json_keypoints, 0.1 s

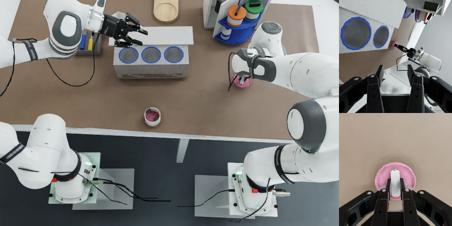R 428 -344 45, 0 1 -100, -22 -98 -1, 19. L 451 106 266, 3 -87 -48, 38 -44 82, 48. Camera -187 -27 1094, 37 1 -93, 6 -100 1
{"right": {"points": [428.4, -345.9, 164.7, 432.7, -325.0, 45.0, 424.0, -363.4, 44.5]}, "left": {"points": [446.9, 210.8, 324.4, 463.8, 91.0, 294.1, 438.2, 120.8, 238.5]}}

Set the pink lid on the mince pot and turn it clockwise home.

{"right": {"points": [427.6, -317.4, 216.7, 425.9, -273.7, 104.5, 425.2, -293.0, 98.8]}, "left": {"points": [440.0, 215.1, 305.4, 474.4, 98.0, 279.8, 420.8, 110.5, 240.2]}}
